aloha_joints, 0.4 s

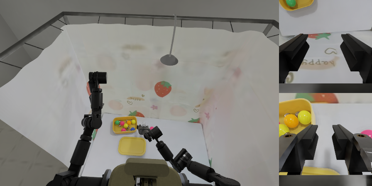R joints -58 115 51 -85 -19 89 40, 519 31 120, 65 14 -75, 6 -99 -14, 22. L joints -19 100 51 21 -131 132 104, 479 369 355, -12 8 -99, -99 10 13, 50. Camera -85 19 1225, 67 4 -74, 5 -100 0
[-0.338, 1.754, 0.883, 0.368, -2.278, 2.298, 1.822, 0.64, -1.011, 2.013, 0.892, -1.480, -0.327, 1.547, 0.700, 0.28]

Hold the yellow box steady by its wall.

[-0.333, 1.753, 0.886, 0.375, -2.273, 2.306, 1.829, 0.66, -0.898, 2.016, 0.764, -1.291, -0.263, 1.418, 0.804, 0.28]
